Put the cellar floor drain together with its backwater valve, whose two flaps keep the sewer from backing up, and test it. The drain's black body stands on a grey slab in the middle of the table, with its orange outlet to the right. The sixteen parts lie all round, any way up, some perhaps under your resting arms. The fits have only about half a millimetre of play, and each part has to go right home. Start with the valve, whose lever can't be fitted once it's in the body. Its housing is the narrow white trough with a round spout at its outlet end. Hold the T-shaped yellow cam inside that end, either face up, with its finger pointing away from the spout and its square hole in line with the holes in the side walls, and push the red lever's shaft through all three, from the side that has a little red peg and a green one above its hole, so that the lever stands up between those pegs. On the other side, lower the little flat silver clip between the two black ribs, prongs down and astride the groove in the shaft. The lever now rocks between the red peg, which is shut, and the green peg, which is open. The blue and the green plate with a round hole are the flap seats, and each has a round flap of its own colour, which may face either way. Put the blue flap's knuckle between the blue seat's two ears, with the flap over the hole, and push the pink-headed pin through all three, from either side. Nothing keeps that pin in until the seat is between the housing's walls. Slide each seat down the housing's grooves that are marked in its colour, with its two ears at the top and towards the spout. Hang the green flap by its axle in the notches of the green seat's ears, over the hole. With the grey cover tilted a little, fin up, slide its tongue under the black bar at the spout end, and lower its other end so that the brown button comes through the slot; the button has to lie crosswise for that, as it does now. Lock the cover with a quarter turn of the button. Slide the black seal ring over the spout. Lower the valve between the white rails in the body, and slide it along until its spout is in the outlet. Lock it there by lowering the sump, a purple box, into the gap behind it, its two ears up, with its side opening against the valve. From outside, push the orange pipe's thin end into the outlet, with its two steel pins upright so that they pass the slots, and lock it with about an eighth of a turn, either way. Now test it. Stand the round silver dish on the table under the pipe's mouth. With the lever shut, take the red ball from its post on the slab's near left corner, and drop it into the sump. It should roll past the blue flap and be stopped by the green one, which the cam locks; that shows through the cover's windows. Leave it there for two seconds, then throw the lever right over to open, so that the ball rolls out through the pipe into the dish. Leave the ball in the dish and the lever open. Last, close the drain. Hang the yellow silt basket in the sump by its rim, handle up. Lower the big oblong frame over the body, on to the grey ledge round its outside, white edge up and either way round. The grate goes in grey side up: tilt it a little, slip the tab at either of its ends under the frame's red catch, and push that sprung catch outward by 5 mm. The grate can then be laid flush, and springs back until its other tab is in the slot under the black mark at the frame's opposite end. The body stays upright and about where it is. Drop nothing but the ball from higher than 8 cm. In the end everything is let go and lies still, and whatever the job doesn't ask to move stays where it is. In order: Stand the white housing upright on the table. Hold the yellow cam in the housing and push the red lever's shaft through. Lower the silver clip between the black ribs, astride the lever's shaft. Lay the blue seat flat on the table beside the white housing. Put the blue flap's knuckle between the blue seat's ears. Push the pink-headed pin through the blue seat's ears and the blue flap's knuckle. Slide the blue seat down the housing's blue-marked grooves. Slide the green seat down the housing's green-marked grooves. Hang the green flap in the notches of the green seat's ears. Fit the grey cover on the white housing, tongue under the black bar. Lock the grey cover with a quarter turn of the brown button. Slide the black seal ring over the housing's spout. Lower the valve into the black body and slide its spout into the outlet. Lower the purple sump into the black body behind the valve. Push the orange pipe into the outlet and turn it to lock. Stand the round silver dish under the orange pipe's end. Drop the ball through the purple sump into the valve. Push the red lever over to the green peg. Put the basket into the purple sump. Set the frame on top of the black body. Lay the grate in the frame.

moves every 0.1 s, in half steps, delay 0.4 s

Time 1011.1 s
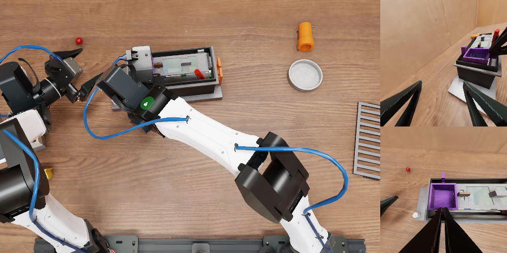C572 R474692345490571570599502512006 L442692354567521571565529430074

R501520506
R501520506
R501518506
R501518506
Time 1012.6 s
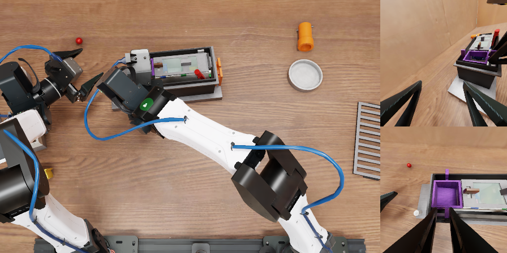C572 R472696344487573567599503515024 L442692354567521571565529430074

R507498507504504497500
R507498507
R507498505
R507498505
R507498505
R505498505
R505498505
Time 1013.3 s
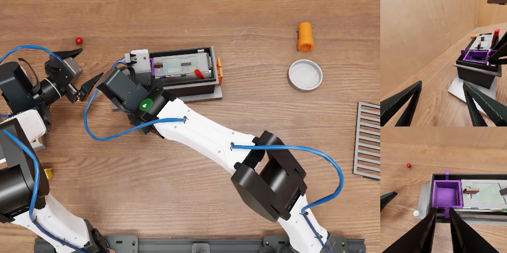C572 R472696344488572568599503514024 L442692354567521571565529430074

R500482498502500502500
R494468489
R492448479503498506500
R486428470504496509500
R499414464504496509500
R512398457502496510500
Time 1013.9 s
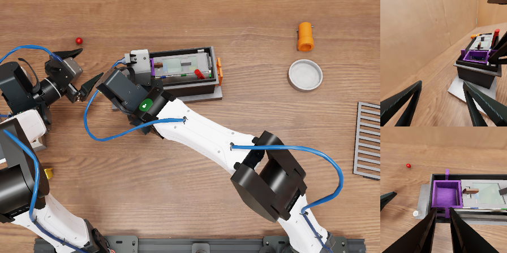C572 R472696344489572568599502514024 L442692354567521571565529430074

R534400465502498512500
R555410478504500513500
R575426486504502511500
R558436495504500511500
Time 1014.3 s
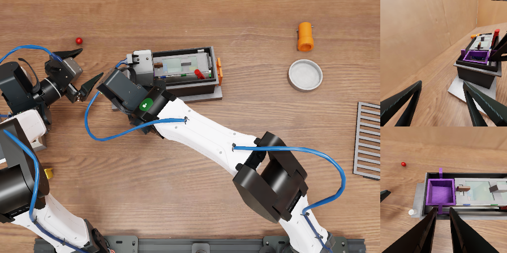C572 R476694343493573568599498512024 L442692354567521571565529430074

R557444500504498509500
R560450493501496508500
R574450493499496508500
R550446495502494512500
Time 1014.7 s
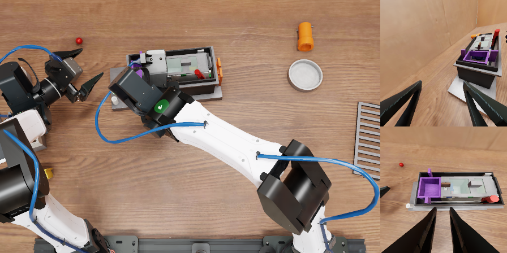C572 R485688340494574567600499510025 L442692354567521571565529430074

R548446495504494511500
R552454495502492510500
R570460495499494508500
R546456496502492510500
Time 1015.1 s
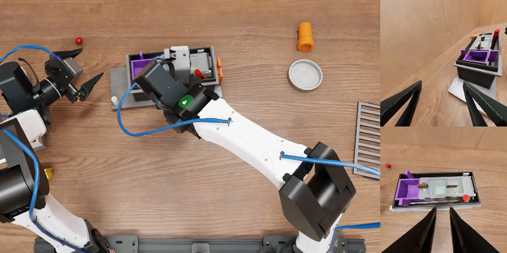C572 R497688341498575566600497506025 L442692354567521571565529430074

R544456496504492511500
R548462497502490510500
R569466501501494508500
R543462500504492509500
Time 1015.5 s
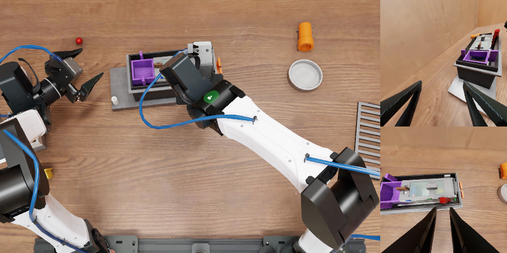C572 R509687343500576565600497503025 L442692354567521571565529430074

R538466499504490509500
R543470502502490510500
R564474506502492510500
R539468503504492509500
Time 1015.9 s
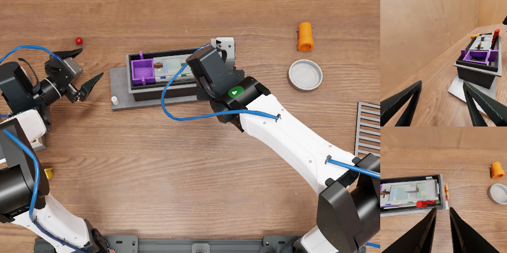C572 R519686345501577564600497501025 L442692354567521571565529430074

R533470504506490509500
R538474509506488509500
R558480516503492508500
R536474508505490507500
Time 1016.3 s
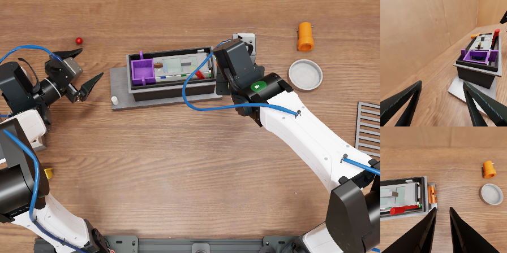C572 R532688348503578563600497498025 L442692354567521571565529430074

R528476509506488509500
R533484514505488507500
R551490523503492508500
R529488513503490506500
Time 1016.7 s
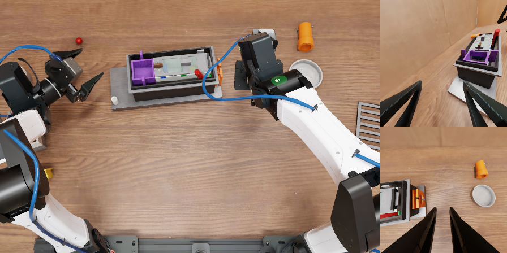C572 R543689352505578562600497496025 L442692354567521571565529430074

R525500516501488506500
R527506524501488506500
R547512532501490506500
R525502524503490506500
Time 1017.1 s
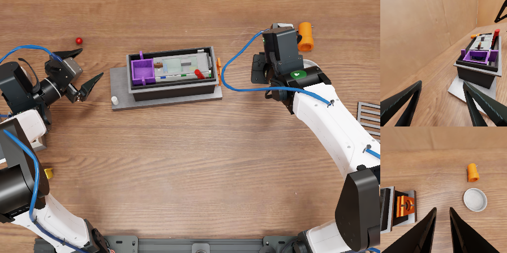C572 R553690356505578563600498494025 L442692354567521571565529430074

R520494529505488507500
R523490538507488507500
R540496550507492507500
R522482541509490506500
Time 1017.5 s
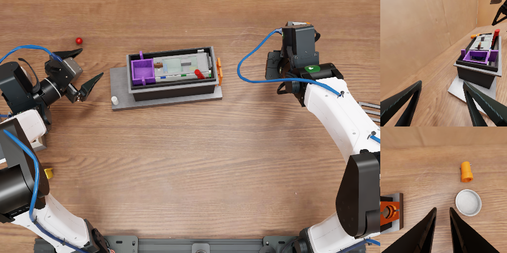C572 R562695359507580560600497492025 L442692354567521571565529430074

R518478543509490506500
R522476551511488506500
R533484557511490506500
R522482545509490504500
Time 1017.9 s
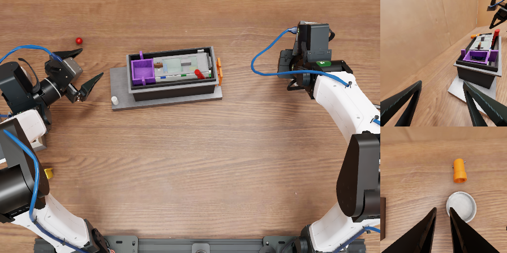C572 R571701363508581558600497491025 L442692354567521571565529430074

R512478541511490504500
R506470542513490506500
R508470541511490506500
R507470537511490506500
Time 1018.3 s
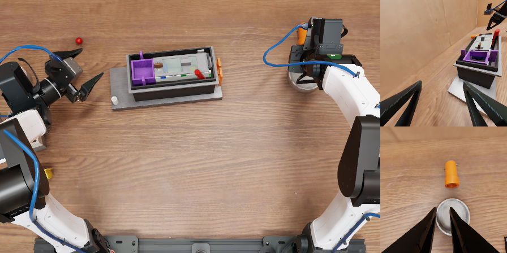C572 R579705368509582557599497489025 L442692354567521571565529430074

R500468533511490506500
R495468529511490506500
R493466530511490506500
R495466529511490506500
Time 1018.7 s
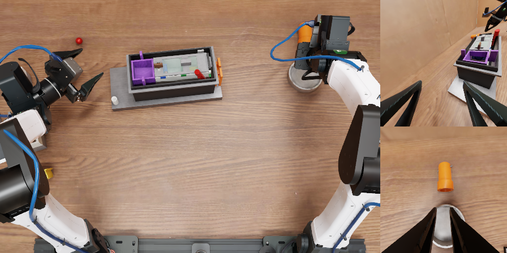C572 R584708372509582557599497489025 L442692354567521571565529430074

R495464529511490506500
R495464529511490504500
R491464526511490504500
R486462521511490504500
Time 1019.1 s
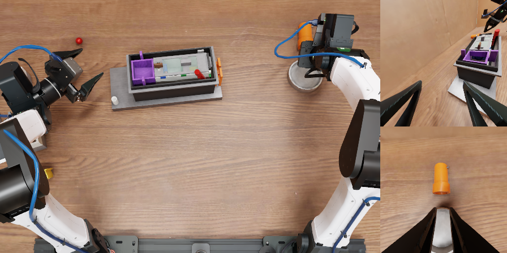C572 R587710374509582556599497489025 L442692354567521571565529430074

R483460517511490506500
R483460517511492506500
R483460517511492506500
R483460517511492506500
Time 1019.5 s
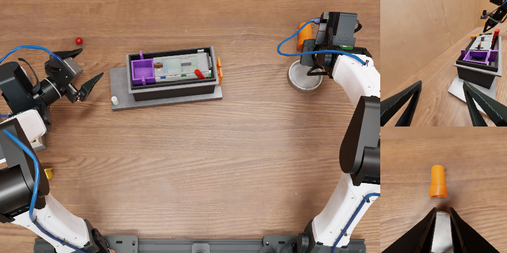C572 R589710375509582556599497489025 L442692354567521571565529430074

R485462517511492504500
R488466514509494502500
R494470509508496501500
R495476505506498501500
R496480503
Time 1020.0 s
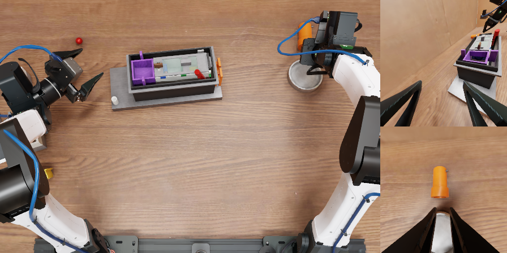C572 R588709376507582557600498491025 L442692354567521571565529430074

R498484500
R500488500
R500496500
hold
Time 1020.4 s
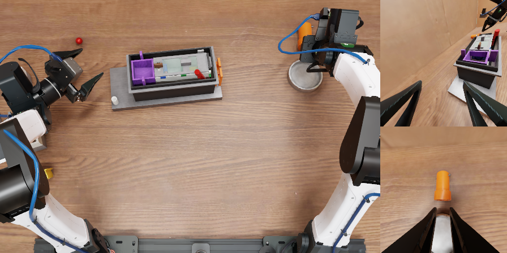C572 R587707378504580559600500493025 L442692354567521571565529430074

hold
hold
R501510504500500500540
R499520508500500500540
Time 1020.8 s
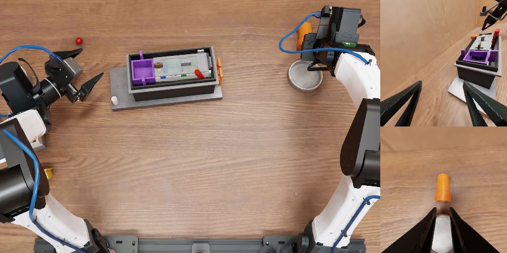C572 R587705378504579561600500493025 L442692354567521571565529430074

R500530510498500500529
R500542510496500501511
R500554512494500503505
R498564513491500504500
R498570511491500504500
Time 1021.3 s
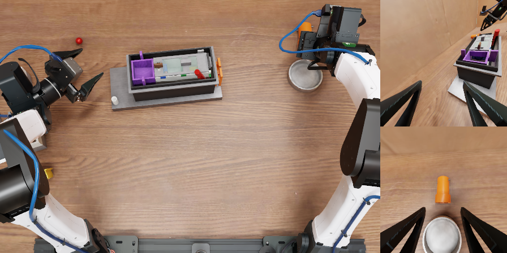C572 R587704379505578563600500493067 L442692354567521571565529430074

R500568510491500504500
R498564513492500503500
R500564512492500503500
R499556506492502503500
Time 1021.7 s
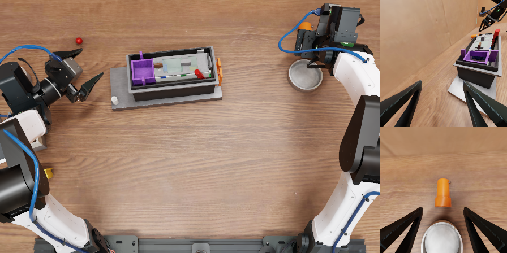C572 R587706381504577564600500493074 L442692354567521571565529430074

R499554504490502502500
R499552506492502501500
R499554508492502501500
R501558506490502502500
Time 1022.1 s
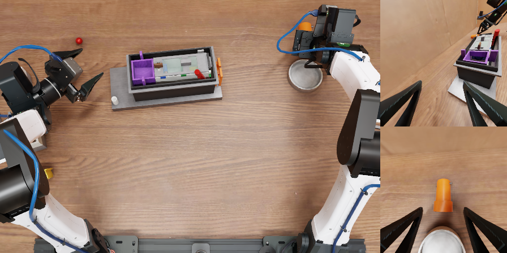C572 R587710384504577564600501494074 L442692354567521571565529430074

R501558506490502502500
R501556506492502501500
R498554500492502501500
R498550498490502502500
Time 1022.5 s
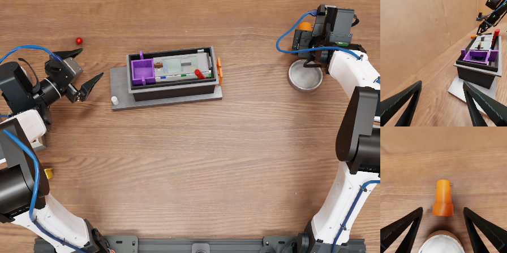C572 R587712385504577564600501494074 L442692354567521571565529430074

R499546496490502502500
R499544496490502502500
R499546492490502502500
R499548492490502502500
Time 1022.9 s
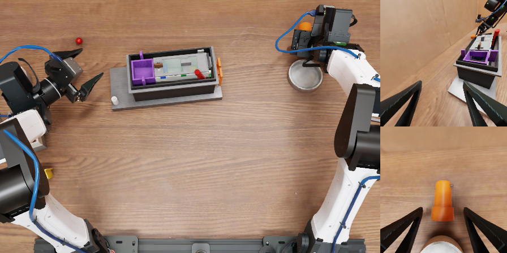C572 R587714387504577564600501494074 L442692354567521571565529430074

R501542492490502502500
R501526494494502501500
R500508498
hold
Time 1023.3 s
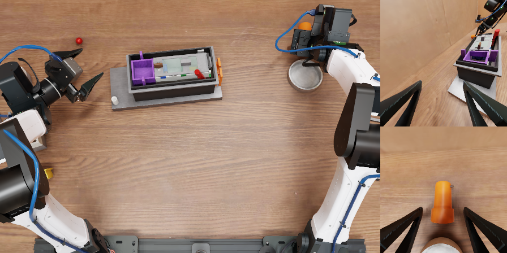C572 R587715387504577563600501493074 L442692354567521571565529430074

R500498502500500500460
R500498500500500500460
R500496502502500500460
R500498500500500500460
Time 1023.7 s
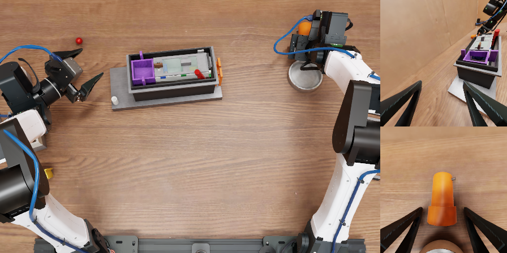C572 R587720386503580560600501493074 L442692354567521571565529430074

R500500500500500500460
R500500500500500500460
hold
hold
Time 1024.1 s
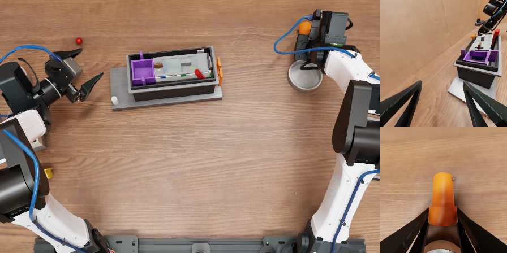C572 R587720386503579561600501493043 L442692354567521571565529430074

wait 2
R501468506506500499490
R502438512512498498490
R491434504517486493490
R479430496522474486490
R471432485525462481490
R464450472522456478490
R459464467520452476490
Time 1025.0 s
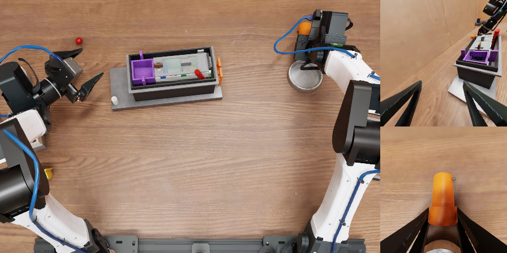C572 R587719386503579561600501493043 L442692354567521571565529430074

R459470465520450474490
R457468467522448474490
R456462469524448475490
R456464469526448475490
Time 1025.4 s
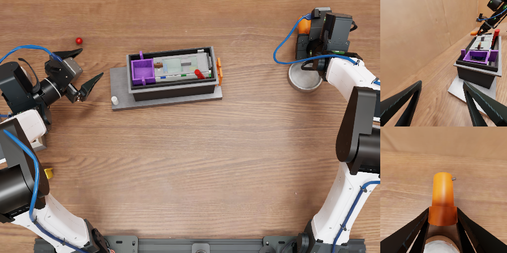C572 R585713386500571571600493507043 L442692354567521571565529430074

R457466467526450475490
R457470465524450475490
R457472465526450475490
R453470468528448475490
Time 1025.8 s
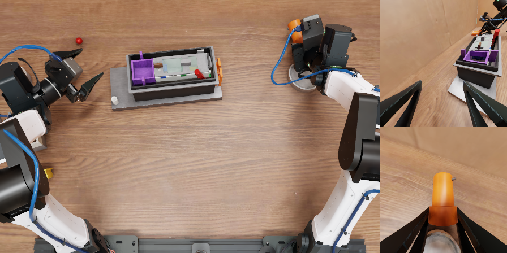C572 R580711382491564577594480527043 L442692354567521571565529430074

R453474468528448475490
R451476466528450475490
R451476466528450477490
R449480465526450477490
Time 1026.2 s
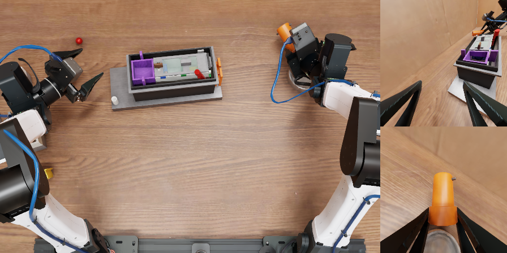C572 R574710379480556581583466545043 L442692354567521571565529430074

R444482463528450477490
R442486462528448477490
R442492460528448477490
R442498460528448477490
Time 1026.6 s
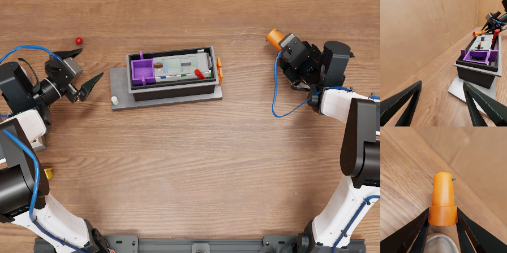C572 R568709376467549581566451557043 L442692354567521571565529430074

R439506458526448477490
R435518457524448477490
R433526455524448477490
R434532453520450478490
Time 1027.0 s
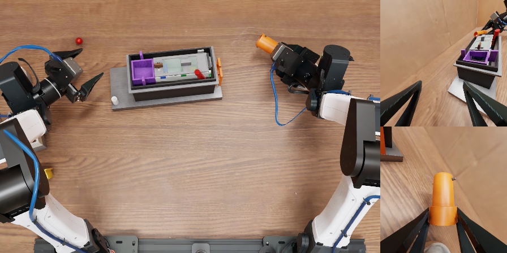C572 R562707373454542579546436561043 L442692354567521571565529430074

R441528456519456480490
R450524460517462483490
R463522466510472490490
R468520469507476493490
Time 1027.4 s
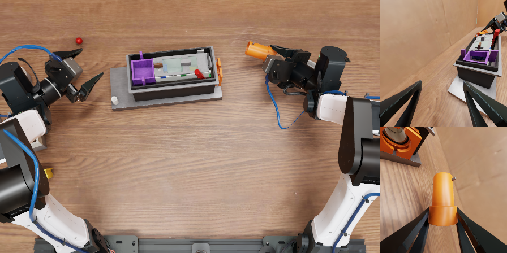C572 R556706371443537573527424559043 L442692354567521571565529430074

R470520471505476493490
R466518472507476493490
R467516474509476492490
R467512478509478492490
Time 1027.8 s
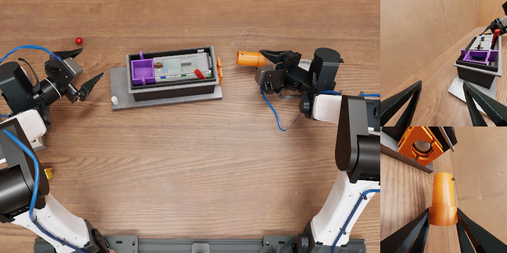C572 R550708368435536567510417555043 L442692354567521571565529430074

R470510479507478495490
R476508482506484497490
R481502487504488499490
R484500489504490499490
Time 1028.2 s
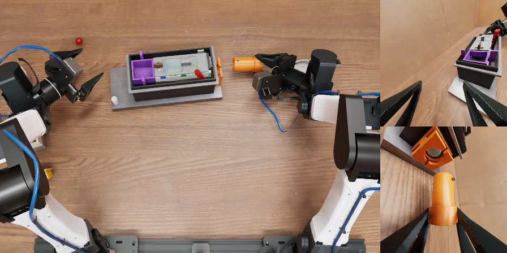C572 R547710366431537562503415553043 L442692354567521571565529430074

R484500489502490500490
R484500491502492502490
R486500490500492502490
R488500492500494502490
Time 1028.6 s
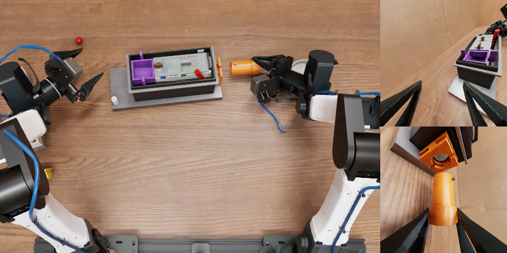C572 R545712364429537560497414551043 L442692354567521571565529430074

R493500495
R497502496
hold
hold
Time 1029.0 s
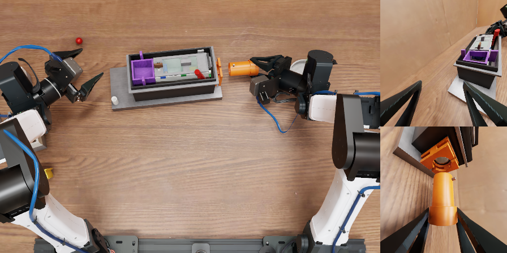C572 R544711364427537558496414550043 L442692354567521571565529430074

hold
hold
R494502499
R487502498
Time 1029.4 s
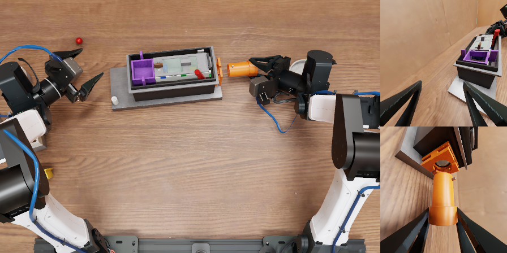C572 R543711363426536557496413550043 L442692354567521571565529430074

R484502499500500498490
R486502499
R488502500
R488502502497504496490
R494502503495504497490
R499500504498504498490
R505498505
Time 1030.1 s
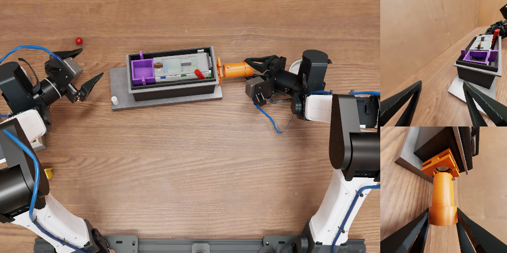C572 R540711363425536556495413549043 L442692354567521571565529430074

R505496507
R505496507
R505496507
R505496507
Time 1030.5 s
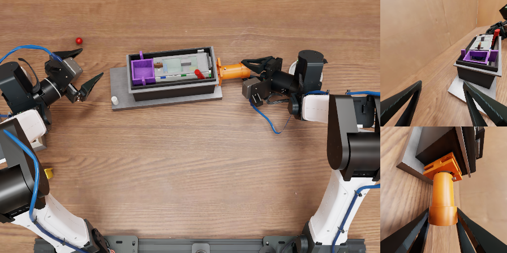C572 R538712362425537554493414550043 L442692354567521571565529430074

R503494506
R503494504
R502494502
R500494502
R500494502
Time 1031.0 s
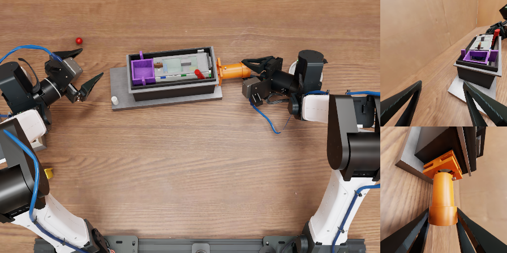C572 R539712363426538555494414550043 L442692354567521571565529430074

R500494502
R500494502
R500494500
R500494502
R500496500
R500496500
R500496500
R500496500
R500496500
R500496500
R500496500
R500496500
hold
R498494500
R496494501
R496494501
R496498501
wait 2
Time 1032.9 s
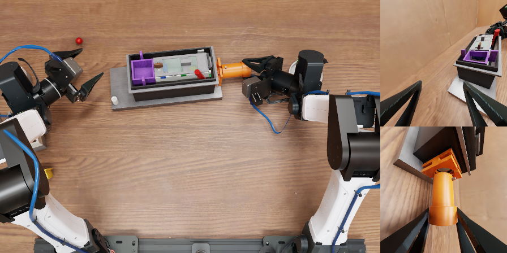C572 R539712363426538556494414551043 L442692354567521571565529430074

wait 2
R492500499
R487500498500502500490
R492500499
R495502497
R497504492
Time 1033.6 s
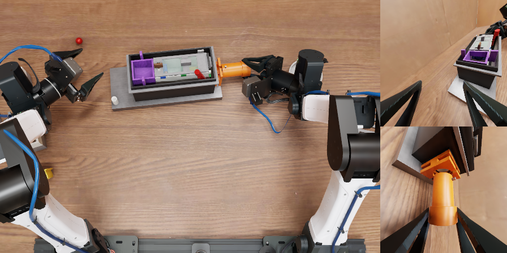C572 R539711363426538556494414550043 L442692354567521571565529430074

R497504492
R497504492
R497506492
R497504492
